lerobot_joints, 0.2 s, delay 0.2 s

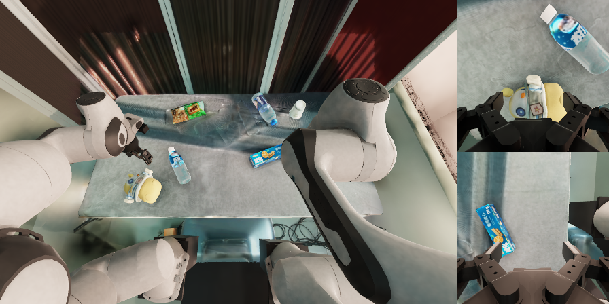R joints 1 -41 1 -155 -1 113 46, 327 -245 298, -1 -3 -100, -100 -1 1, 85. L joints 21 -12 -5 -151 5 132 -12, 369 370 170, -13 5 -99, -35 -94 0, 85. Camera 108 -22 864, 40 3 -92, 3 -100 -2
{"right_j1.pos": 0.9, "right_j2.pos": -40.6, "right_j3.pos": 0.9, "right_j4.pos": -154.5, "right_j5.pos": -0.8, "right_j6.pos": 113.1, "right_j7.pos": 46.0, "right_grip.pos": 100, "left_j1.pos": 21.2, "left_j2.pos": -11.8, "left_j3.pos": -5.4, "left_j4.pos": -150.7, "left_j5.pos": 5.3, "left_j6.pos": 132.1, "left_j7.pos": -12.4, "left_grip.pos": 100}

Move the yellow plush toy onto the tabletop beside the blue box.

{"right_j1.pos": 0.9, "right_j2.pos": -40.6, "right_j3.pos": 0.9, "right_j4.pos": -154.5, "right_j5.pos": -0.8, "right_j6.pos": 113.1, "right_j7.pos": 46.0, "right_grip.pos": 100, "left_j1.pos": 21.3, "left_j2.pos": -10.6, "left_j3.pos": -5.3, "left_j4.pos": -151.5, "left_j5.pos": 5.6, "left_j6.pos": 134.0, "left_j7.pos": -12.5, "left_grip.pos": 74}
